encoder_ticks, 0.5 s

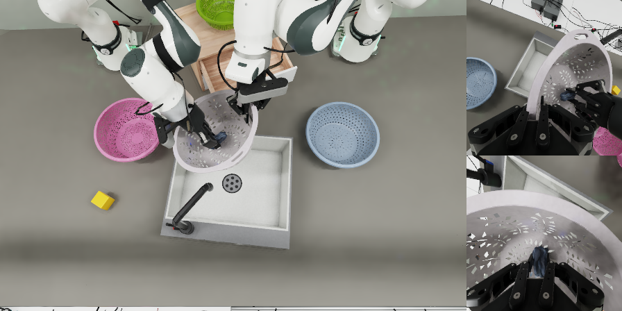R joints 47 15 -7 -117 30 152 82, 507 -60 229, 17 42 -89, -88 -34 -33, 33. L joints -49 10 0 -109 19 132 -81, 464 47 301, 34 -3 -94, 31 -94 14, 16. Camera 843 23 1026, -34 -3 -94, 1 100 -4
2581,2214,1965,720,2393,3782,2984,33,1485,2163,2042,812,2267,3544,1129,16

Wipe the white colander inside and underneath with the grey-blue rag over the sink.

2640,2215,1960,733,2348,3783,3076,0,1486,2163,2041,815,2266,3546,1128,0
